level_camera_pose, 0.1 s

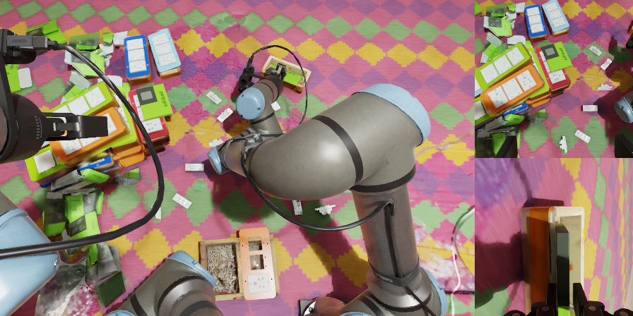R 150 814 644, 38 55 74, 25 -84 49, 19. L -252 383 213, -2 87 50, 100 2 1, 87. Camera 874, 0 92 39, 100 0 0
R537704411538555574525416549019 L437596303498587550600502501087

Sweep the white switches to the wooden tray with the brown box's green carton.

R537704411538555574525416549000
